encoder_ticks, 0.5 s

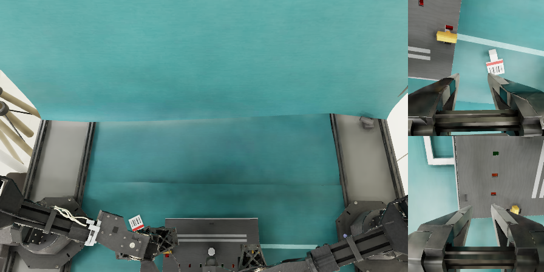R joints 20 10 15 -6 62 21, -111 -92 116, 8 8 -99, 100 2 9, 22. L joints -11 0 28 9 68 61, -32 159 112, 16 7 -98, -23 97 3, 35. Camera -147 -4 1031, 42 3 -91, 2 -100 -2
2277,2158,2221,1982,2758,2283,22,1919,2053,2368,2151,2817,2746,35

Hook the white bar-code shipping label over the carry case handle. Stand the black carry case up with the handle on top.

2383,2284,2100,1882,2726,2429,23,1883,2067,2443,2232,2818,2541,34
